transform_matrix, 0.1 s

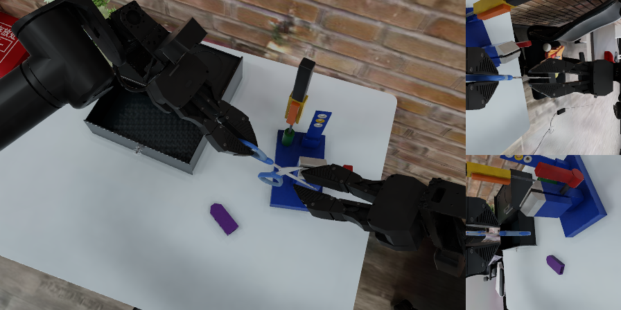R 387 -22 198, 15 80 -58, -98 19 0, 21. L 411 89 200, -17 -83 -53, -98 20 1, 9. Camera 174 15 771, 35 14 -93, 38 -93 0
right matrix: -0.115 -0.981 0.154 0.387 -0.565 0.192 0.803 -0.022 -0.817 0.005 -0.576 0.198; gripper: 0.021
left matrix: -0.098 -0.980 -0.171 0.411 -0.522 0.197 -0.830 0.089 0.847 0.008 -0.532 0.200; gripper: 0.009

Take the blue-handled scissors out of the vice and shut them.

right matrix: -0.116 -0.981 0.156 0.387 -0.566 0.195 0.801 -0.031 -0.816 0.005 -0.578 0.202; gripper: 0.022
left matrix: -0.100 -0.980 -0.171 0.411 -0.522 0.198 -0.830 0.089 0.847 0.007 -0.531 0.200; gripper: 0.000
